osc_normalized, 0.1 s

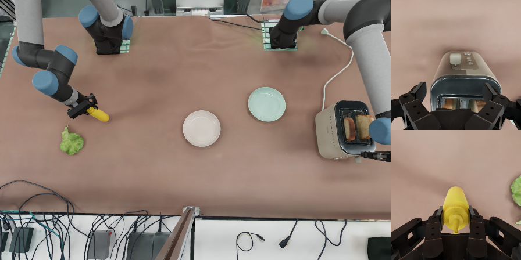R 483 -501 163, -1 0 -100, 62 -79 -1, 34. L 732 726 227, -20 2 -98, -6 -100 0, 85. Camera 824 43 1046, -25 -4 -97, 1 100 -4

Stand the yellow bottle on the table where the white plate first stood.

[0.000, 0.000, 0.000, 0.000, 0.000, 0.000, 0.53, 0.000, 0.000, 0.000, 0.000, 0.000, 0.000, -1.00]
